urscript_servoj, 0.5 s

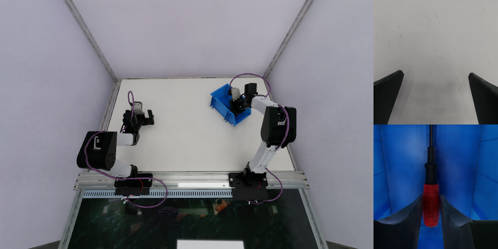R joints -3 109 71 -24 -21 -34, 422 -287 29, 45 34 -83, 59 -81 -1, 21. L joints -2 89 23 46 4 -1, 383 278 53, 93 -9 -35, -8 -100 5, 87. Camera -121 5 844, 48 1 -88, 0 -100 -2
servoj([-0.0522, 1.9084, 1.2374, -0.4226, -0.3729, -0.5871]) # right
rq_move(192) # right
servoj([-0.0309, 1.5462, 0.3944, 0.7987, 0.0667, -0.0256]) # left
rq_move(2) # left

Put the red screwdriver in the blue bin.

servoj([-0.0522, 1.8937, 1.2501, -0.4498, -0.3729, -0.5871]) # right
rq_move(138) # right
